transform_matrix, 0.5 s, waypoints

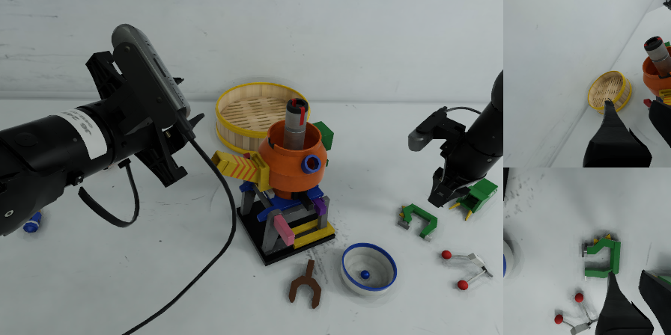R 442 -312 71, 13 9 -99, 70 -71 2, 30. L 373 96 289, 84 -48 -24, -50 -53 -68, 43. Camera 14 19 515, 74 -1 -67, 0 -100 1
right matrix: 0.704 0.699 0.125 0.442 0.694 -0.714 0.089 -0.312 0.152 0.024 -0.988 0.071; gripper: 0.030
left matrix: -0.197 -0.500 0.843 0.373 -0.697 -0.533 -0.479 0.096 0.690 -0.682 -0.244 0.289; gripper: 0.043

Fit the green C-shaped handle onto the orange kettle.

right matrix: 0.703 0.700 0.126 0.442 0.695 -0.714 0.087 -0.313 0.151 0.026 -0.988 0.071
left matrix: -0.575 -0.242 0.781 0.356 -0.796 -0.053 -0.603 0.067 0.188 -0.969 -0.162 0.306
